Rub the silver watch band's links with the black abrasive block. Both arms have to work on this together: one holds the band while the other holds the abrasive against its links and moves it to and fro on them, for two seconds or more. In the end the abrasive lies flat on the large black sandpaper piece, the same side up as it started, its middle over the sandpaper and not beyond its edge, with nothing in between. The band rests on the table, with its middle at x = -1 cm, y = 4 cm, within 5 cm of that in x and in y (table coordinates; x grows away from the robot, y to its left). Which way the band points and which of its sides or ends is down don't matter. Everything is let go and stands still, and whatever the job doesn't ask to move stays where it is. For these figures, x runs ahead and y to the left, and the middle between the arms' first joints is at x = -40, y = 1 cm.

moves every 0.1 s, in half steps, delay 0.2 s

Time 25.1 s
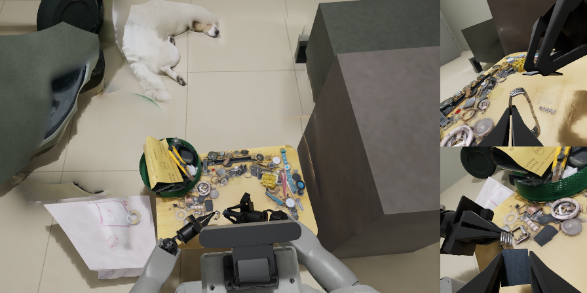C563 R495845356411536528542542580028e606803256 L485851358578507562558531425002e416802228

R464504506
R480512509
R488516511
R487508514
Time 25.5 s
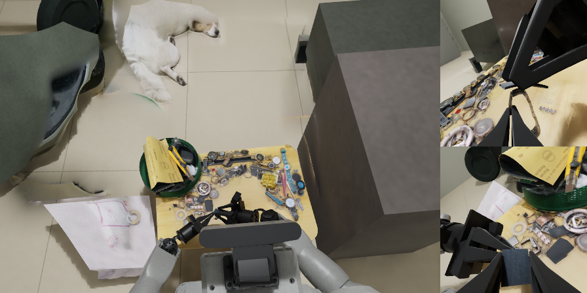C563 R486843357410534528541543580028e602805258 L485851358577508563558531425002e416802228

R486502517 L504496498
R497508504 L505496497
R509514491 L505496497
R518520483
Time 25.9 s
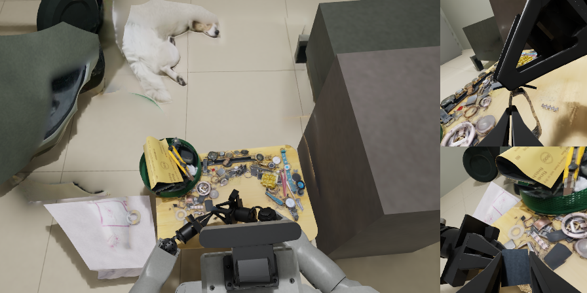C563 R484843360410534528541542581028e600806259 L485851358578507562558531425002e416802228

R523524479 L497500504
R524526478 L494498506
R524526478 L492498507
R512520489 L492496507
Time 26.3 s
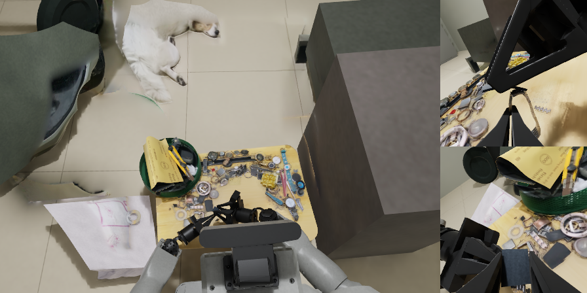C563 R487843358410533529542542581028e601805258 L486852357579508561556531423002e416802228

R497512499 L495496503
R488506507
R484502509
R482500510 L504502495
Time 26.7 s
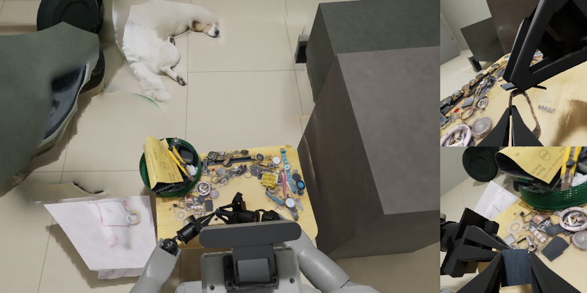C563 R487844358410534529542542581028e602805258 L485851358577507563558531425002e416802228

R482500510 L506502494
R496508500 L508502493
R508514489 L507502496
R517520481 L504504498
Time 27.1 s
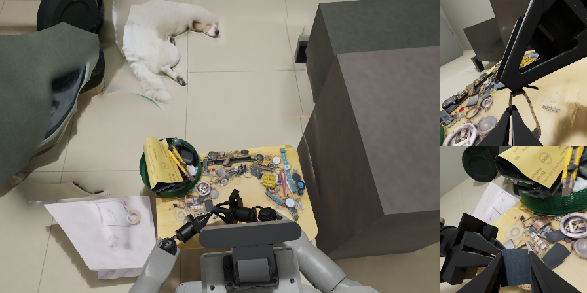C563 R485843360410534529542542581028e600806259 L484850358577507563558531425002e416802228

R521524480
R523524479 L497500504
R523526479 L494498506
R509518488 L494498506
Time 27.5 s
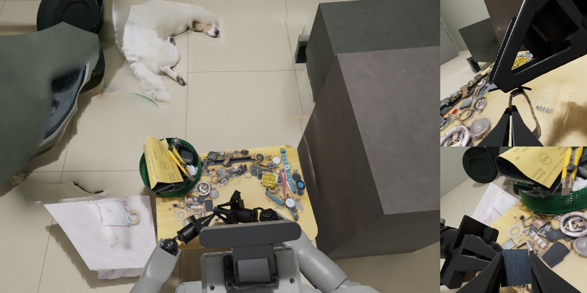C563 R487844358410533529542542581028e601805258 L486851357579508561556531423002e416802228

R496512497 L494498506
R489506504 L496498505
R484502509 L498498501
R482502510
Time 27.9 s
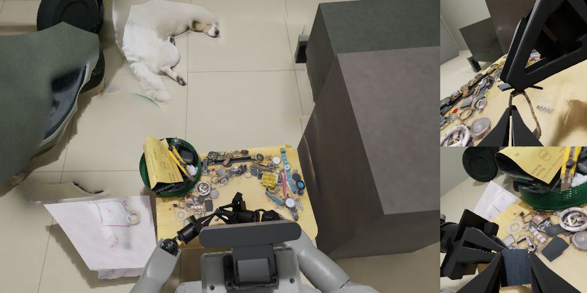C563 R487844358411534529542542581028e602805258 L485851358578507562558531424002e416802228

R482500510 L503500496
R495506498 L506502494
R507514487 L506502494
R517520481 L503502496
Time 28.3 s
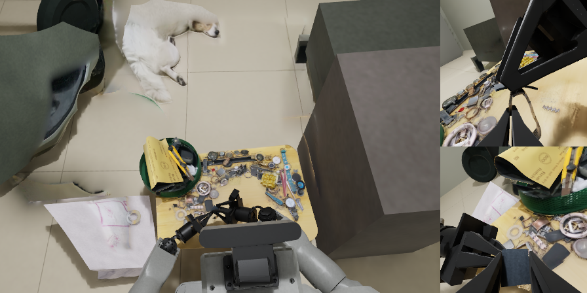C563 R485843360410534529542542581028e600806259 L484850358577507563558531425002e416802228

R521522480
R523524479
R523524479 L497498504
R510518490 L496498505
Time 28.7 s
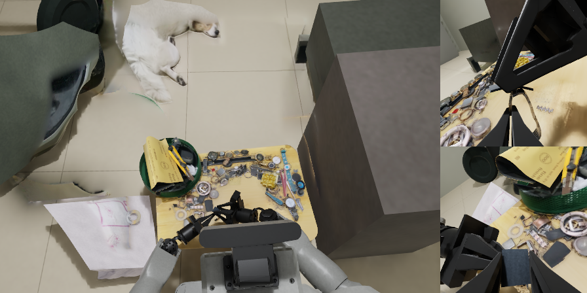C563 R487844358410533529542542581028e601805258 L486851357579508561557531424002e416802228

R497510499 L496498505
R488504507 L497498504
R484502509
R482500510
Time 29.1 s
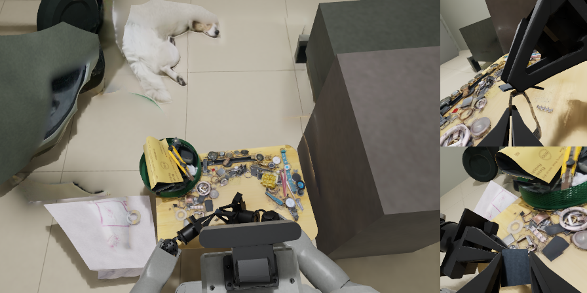C563 R487844357410534529542542581028e602805257 L485851358578507562558531424002e416802228

R482500510e476508506
R496506500e486504496 L506502494
R506512490 L506504494
R517520481 L501504497
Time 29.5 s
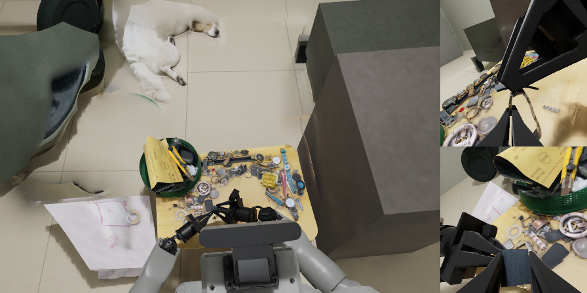C563 R485843360411534529542542581028e600806259 L484850358578507563558531425002e416802228

R522524477
R523524479 L495500503
R523524479 L496498502
R516520484 L496498505
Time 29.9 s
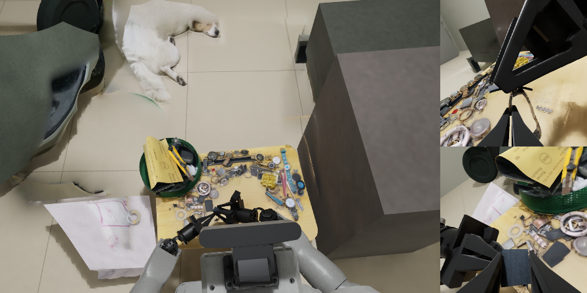C563 R487844358410533529542542581028e600806257 L486851357579508561557531424002e416802228

R505514493 L497498504
R496508500
R491506505
R490504503
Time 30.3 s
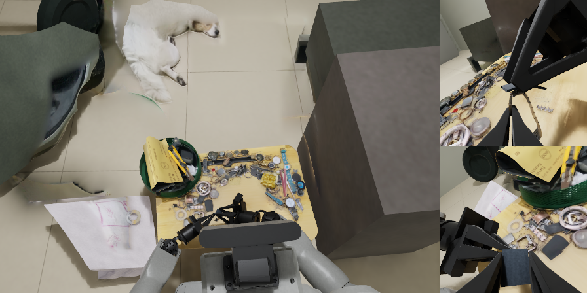C563 R488845357410534529542542581028e601805256 L485851357578508562557531424002e416802228

R489504504
R490504503 L504500498
R496506500 L503502496
R498508496 L504502495
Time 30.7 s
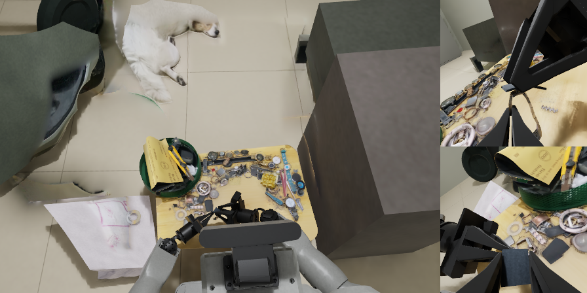C563 R487844358411534529542542580028e600806257 L484851359577507563559531425002e416802228

R498510496 L504502495
R500510496 L503502496
R500510496 L503502496
R500508496 L503500496
R499506498
R499506498
R499504498
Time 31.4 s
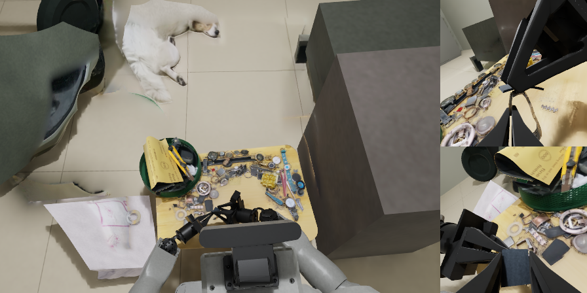C563 R486844358411535529542542580028e600806257 L484851358577508563558531425002e416802228

hold
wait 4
R506494503505500497490
R514488508508500493490
R519486517510500493490 L506508494490502507498
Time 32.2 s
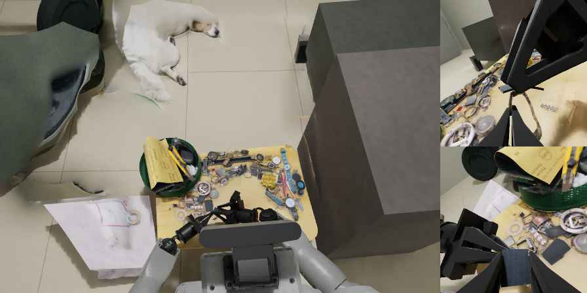C563 R486844358411535529542541581028e601806258 L484851358577508563558531425002e416802228

R521486525511502492490 L510520490478504514498
R518488529511502492490 L507532487474504519498
R516488530512500493490 L497538490472502520498
R515486531512500493490 L492546493470502521498
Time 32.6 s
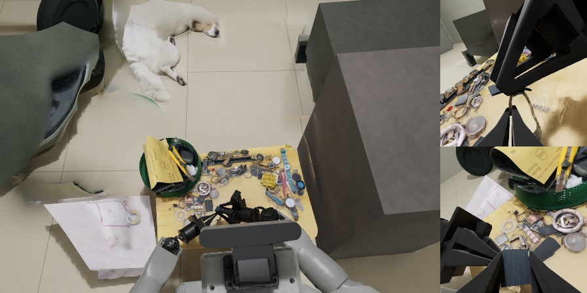C563 R489845361414540531545533583028e602805259 L489853355579520558553525419002e415801228

R516488534512502493490 L485548497470502523498
R516488534512502493490 L481546503471502522498
R515490533512500493490 L482544505473502522498
R515492533512500493490 L481546506471502522498
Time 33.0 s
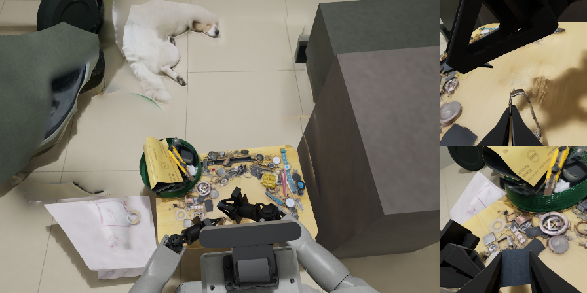C563 R491844365416542533546526585028e603804262 L491859353578538549547516413002e413801230

R516494534512502493490 L479546507471502522498
R515492535513502495490 L476540511474500523498
R513494532513502495490 L474536512474500523498
R513494532512502493490 L475528509482498517498
